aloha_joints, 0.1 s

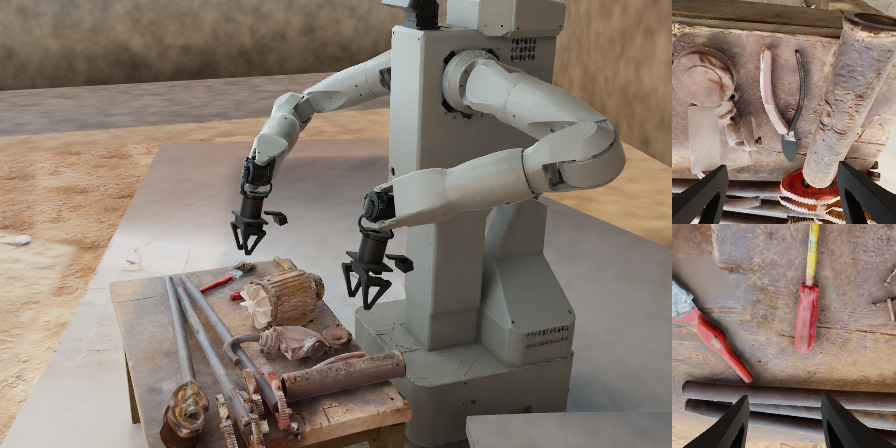R joints -60 -42 84 102 46 33 70, 551 -89 132, 21 3 -98, -14 99 0, 44. L joints 18 86 -47 -126 -54 -32 54, 400 369 166, 24 2 -97, -9 100 0, 67. Camera 959 1764 889, -32 -88 -34, -94 34 0
[0.318, 1.499, -0.824, -2.192, -0.950, -0.561, 0.935, 0.75, -1.047, -0.740, 1.463, 1.781, 0.809, 0.581, 1.219, 0.49]

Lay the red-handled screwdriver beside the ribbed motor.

[0.318, 1.499, -0.824, -2.192, -0.950, -0.561, 0.935, 0.77, -1.054, -0.754, 1.461, 1.795, 0.805, 0.585, 1.224, 0.50]
